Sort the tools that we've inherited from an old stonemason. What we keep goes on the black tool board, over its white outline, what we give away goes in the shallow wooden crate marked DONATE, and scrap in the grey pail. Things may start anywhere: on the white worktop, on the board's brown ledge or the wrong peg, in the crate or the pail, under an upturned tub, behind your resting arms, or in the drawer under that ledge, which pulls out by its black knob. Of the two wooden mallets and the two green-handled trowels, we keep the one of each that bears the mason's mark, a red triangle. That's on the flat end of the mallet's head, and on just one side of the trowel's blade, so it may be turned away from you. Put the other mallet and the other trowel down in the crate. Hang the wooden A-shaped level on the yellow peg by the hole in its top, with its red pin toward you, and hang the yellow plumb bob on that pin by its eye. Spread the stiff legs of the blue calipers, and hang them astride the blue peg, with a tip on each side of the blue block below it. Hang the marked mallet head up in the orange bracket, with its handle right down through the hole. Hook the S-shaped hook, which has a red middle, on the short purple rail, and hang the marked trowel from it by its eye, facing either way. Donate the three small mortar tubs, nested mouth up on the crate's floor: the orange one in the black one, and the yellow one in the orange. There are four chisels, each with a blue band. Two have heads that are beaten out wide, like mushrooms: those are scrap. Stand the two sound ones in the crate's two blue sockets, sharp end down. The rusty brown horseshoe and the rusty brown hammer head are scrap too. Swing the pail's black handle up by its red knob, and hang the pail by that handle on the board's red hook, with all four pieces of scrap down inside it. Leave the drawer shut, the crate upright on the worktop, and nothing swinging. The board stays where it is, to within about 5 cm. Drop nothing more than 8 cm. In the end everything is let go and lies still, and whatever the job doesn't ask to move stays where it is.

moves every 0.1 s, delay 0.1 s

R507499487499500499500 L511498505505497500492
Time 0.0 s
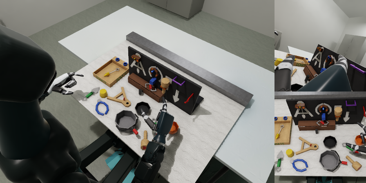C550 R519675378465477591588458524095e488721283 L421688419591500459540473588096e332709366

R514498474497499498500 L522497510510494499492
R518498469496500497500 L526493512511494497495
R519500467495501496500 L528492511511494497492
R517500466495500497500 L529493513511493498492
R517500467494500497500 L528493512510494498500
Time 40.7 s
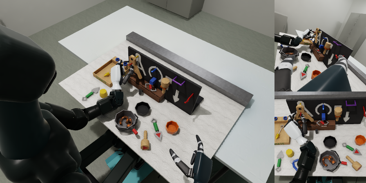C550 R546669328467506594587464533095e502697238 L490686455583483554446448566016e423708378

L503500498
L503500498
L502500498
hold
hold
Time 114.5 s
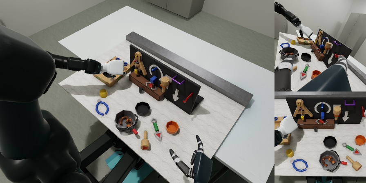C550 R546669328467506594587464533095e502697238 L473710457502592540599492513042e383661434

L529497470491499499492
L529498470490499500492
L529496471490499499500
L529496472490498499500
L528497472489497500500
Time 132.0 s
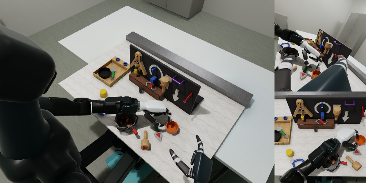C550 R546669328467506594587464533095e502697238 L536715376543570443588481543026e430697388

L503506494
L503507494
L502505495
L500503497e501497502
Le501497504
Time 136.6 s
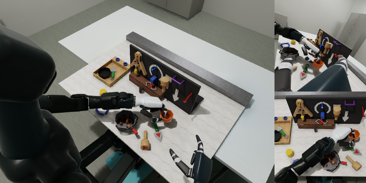C550 R546669328467506594587464533095e502697238 L530710381545564438588483545002e424697395

L471499531497497499500
L471499532498497499500
L471498530498497498500
L471499531498496499500
L471499530499496499500
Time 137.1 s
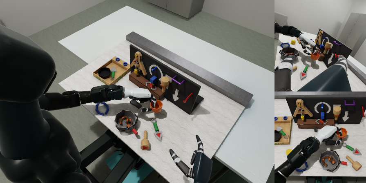C550 R546669328467506594587464533095e502697238 L517708394549560436585483549002e411700403

L471499530499496499500
L471498530500496499500
L471498530500496499500
L471498530500496499500
L470498530501496500500
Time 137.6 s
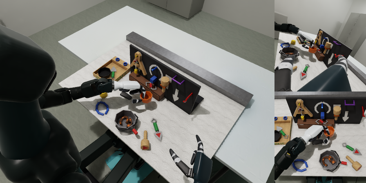C550 R546669328467506594587464533095e502697238 L504706408554558439582481555002e398701408

L470498530502495501500
L471497529502495500500e474501505
L471497529501495500500e475501504
L470499529501494501500
L470498529501494501500
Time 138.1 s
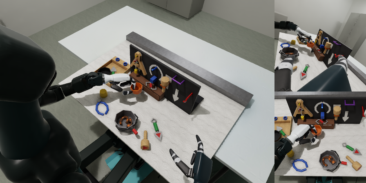C550 R546669328467506594587464533095e502697238 L491704421558559444577480560002e387701411

L470497528502494501500
L470498529502493501500
L470498529502494501500
L470498529502493502500
L470498530502493502500
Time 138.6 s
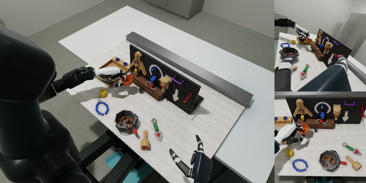C550 R546669328467506594587464533095e502697238 L478702434563561452572480567002e375698414

L471497528502493502500
L470497529502492502500
L470497528502492502500
L470498528502492502500
L470498529501492503500
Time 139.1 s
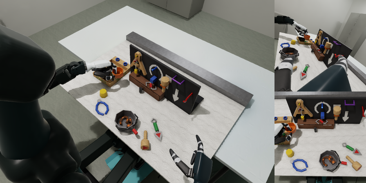C550 R546669328467506594587464533095e502697238 L465700447566565461564479574002e366695416

L469498529501492503500
L469498529501491503500
L469502529500490503500
L471504527500490503500
L474505524499492503500
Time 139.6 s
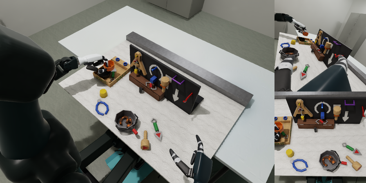C550 R546669328467506594587464533095e502697238 L453699460568568471554480582002e358691416

L482504516500495502500
L486507513499495502500
L488511510498495502500
L488512510498496501500
L491509507499497501500
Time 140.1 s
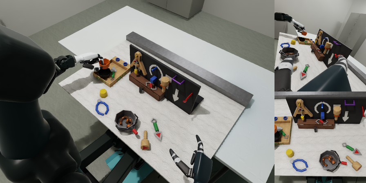C550 R546669328467506594587464533095e502697238 L446701466568569475548484586002e354690416

L495509505
L498508502
L499509501
L498511501
L499511501e503509494
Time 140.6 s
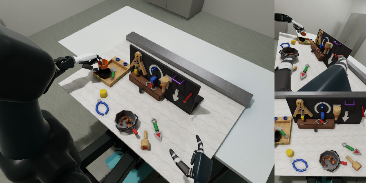C550 R546669328467506594587464533095e502697238 L444704468568569477545485588002e354691415

L499511500e503509494
L500508499
L499505500
L499502501
L499502501
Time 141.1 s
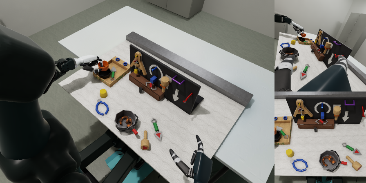C550 R546669328467506594587464533095e502697238 L444707468568569477546485588002e354693414

L499502501
hold
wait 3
L500501499
L500502497500499498500
L500509498
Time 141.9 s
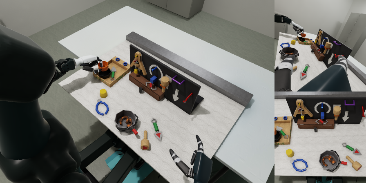C550 R546669328467506594587464533095e502697238 L443708468568570477545485588002e354694413

L499515499
L499516500
L499511500
L500509499
L501508499
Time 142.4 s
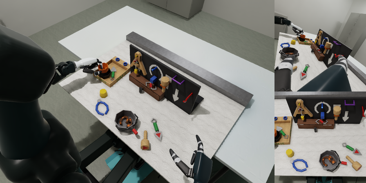C550 R546669328467506594587464533095e502697238 L443712468570568478544484588002e354696411

L501509499
L500509499
L500509499
L500508500
L501505499
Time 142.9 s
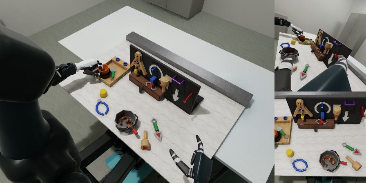C550 R546669328467506594587464533095e502697238 L443716468570568478544483588002e355697410

L501502499
hold
hold
hold
L500501500500500500532
L500500500500500500532
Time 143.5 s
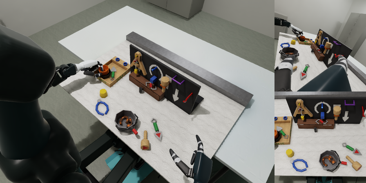C550 R546669328467506594587464533095e502697238 L443717468570568478544484588005e355697410

L500500500500500500521
L500501500500500501506
hold
hold
hold
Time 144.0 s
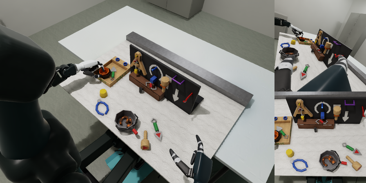C550 R546669328467506594587464533095e502697238 L443717468569569478544484588025e355697410

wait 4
R490504512501496500500 L497493501
R481508523501492501500 L494486502
R476510529502489501500 L492481503
R483504520503492500500 L494485504
R484504521503493500493 L494485503
R481507525502492500493 L494483502
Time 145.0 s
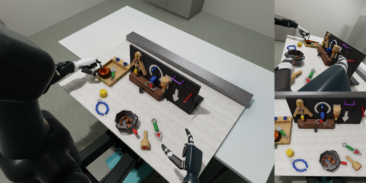C550 R539673337457505590584465542095e503700243 L441713468569569477545484588025e353695411

R475509530502489500500 L493479503
R484504521502492500500 L495485504
R484503521501493500500 L491483497499500498500
R481506525501492500500 L486480489497500498500
R475509530501489500500e501514532 L481477487498499499500
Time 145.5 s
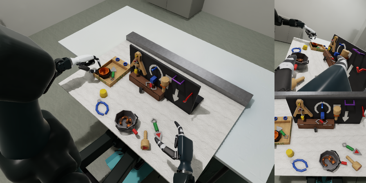C550 R530677347445504584578465553090e505704252 L438705467570568476545485588026e350692412

R483504521501493500500e499512526 L485487492
R483502522502493500492 L484487487498500500500
R480506526501492500492 L480484480497500499500
R475508531500490500500 L475479477498500500500
R483503522501493500500 L481487485
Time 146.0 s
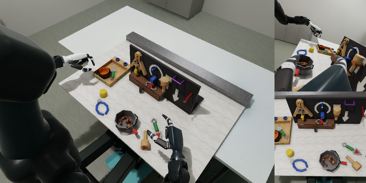C550 R520681359434504575570465563082e505708263 L431696460571566474544487589026e341689410

R483503521500493499500 L481488484
R480506525499493499500 L479486479e480496486
R474508530499491499500 L475483475e476495484
R482503521500493500500 L482488483
R483503521500493499493 L482489483
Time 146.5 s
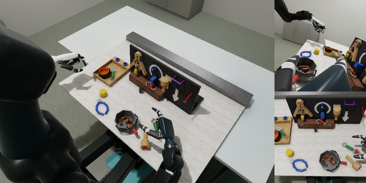C550 R511685370426506567561467571082e506710273 L422689452570566474544488589026e331686405

R480505525499493498493e497504530 L479486479501499501500
R474508531498491498500e496504535 L476483475
R481502523500494500500 L483490482
R481502522499494499500 L486493486501499502500
R478505525498493498500 L486492486502498501500
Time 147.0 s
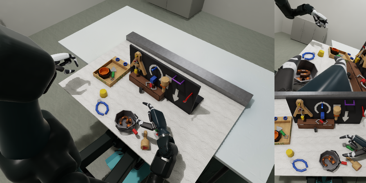C550 R503689380419509558553468578076e505711285 L413682443570567476543486589026e323682399

R474508530497492497500 L485489483503498501500e488499485
R481503521499494498500 L489494488
R481501521499494497493 L495498494
R479505525497494496493 L498501498
R473507530496493496500
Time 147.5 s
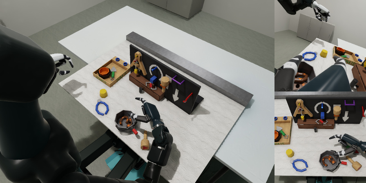C550 R494693390415516550544470584071e505710295 L409679439570569480542484589026e319681395

R480502521498494498500
R481502521498495497500
R479506525496495495500
R474507530495494494500
R479501522497495496500
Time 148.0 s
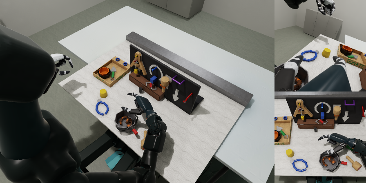C550 R484697401412525541535473590069e504707306 L409679438570569480542484590026e319681395

R479501522498495496495
R478506525496495494495
R473508529495494492500 Le504506500
R479500521498495495500 Le504507500
R478500521498496494500 L501498501
